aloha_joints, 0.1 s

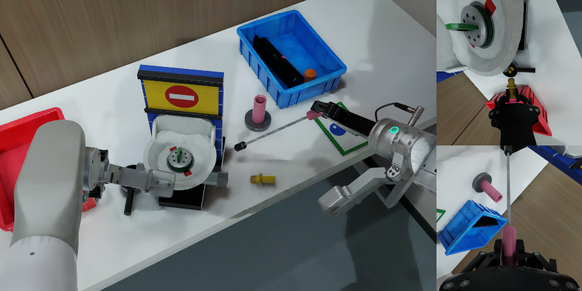R joints 71 53 -96 -120 -59 45 51, 505 -145 214, 88 8 -47, 31 67 68, 17. L joints -81 31 103 -50 4 -11 -40, 640 242 87, 43 -18 -88, -73 51 -46, 16. Camera 151 252 830, 50 -26 -83, -46 -89 0
[-1.410, 0.549, 1.795, -0.867, 0.070, -0.187, -0.700, 0.22, 1.242, 0.925, -1.678, -2.097, -1.029, 0.777, 0.891, 0.24]

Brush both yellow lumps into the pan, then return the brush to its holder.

[-1.410, 0.549, 1.795, -0.867, 0.070, -0.187, -0.700, 0.00, 1.579, 0.658, -1.621, -1.794, -0.868, 0.393, 1.261, 0.00]
